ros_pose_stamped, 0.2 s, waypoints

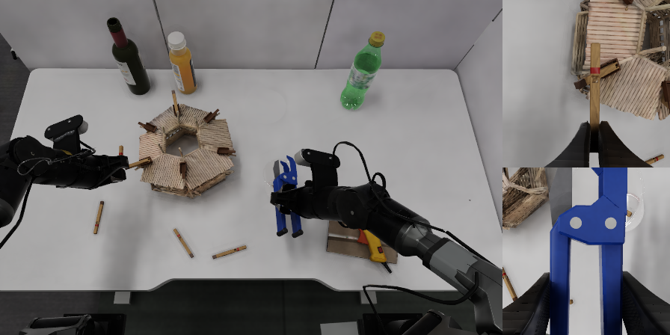R 256 -82 139, 33 45 -83, 5 -89 -46, 46. L 288 254 180, 30 -32 -90, 12 -92 37, 6. Camera -5 -8 859, 42 0 -91, 1 -100 0
right_pose: {position: {x: 0.2561, y: -0.0815, z: 0.1386}, orientation: {x: -0.957, y: 0.016, z: -0.170, w: 0.236}}
right_gripper: {position: 0.0463}
left_pose: {position: {x: 0.2884, y: 0.2537, z: 0.1800}, orientation: {x: 0.971, y: 0.089, z: 0.138, w: 0.176}}
left_gripper: {position: 0.0060}

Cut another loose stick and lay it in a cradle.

right_pose: {position: {x: 0.2570, y: -0.0812, z: 0.1390}, orientation: {x: -0.957, y: 0.017, z: -0.169, w: 0.236}}
right_gripper: {position: 0.0457}
left_pose: {position: {x: 0.3150, y: 0.2058, z: 0.2045}, orientation: {x: 0.959, y: 0.146, z: 0.117, w: 0.213}}
left_gripper: {position: 0.0000}
